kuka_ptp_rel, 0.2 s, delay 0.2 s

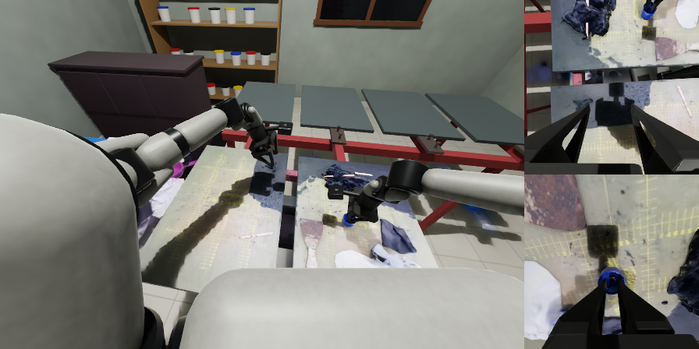R joints -37 74 -61 -128 14 52 -38, 382 -230 27, 4 12 -99, 94 -33 0, 17. L joints -47 27 -43 -86 -5 21 -80, 561 18 129, -12 -47 -87, -97 23 1, 64. Torso joints 688. Base. Camera 65 58 553, 70 0 -72, 0 -100 0

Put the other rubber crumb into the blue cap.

R: PTP_REL {A1 -1.55, A2 1.54, A3 0.35, A4 -1.98, A5 1.83, A6 0.22, A7 -1.32}
R: GRIP(16.0)
L: GRIP(64.8)
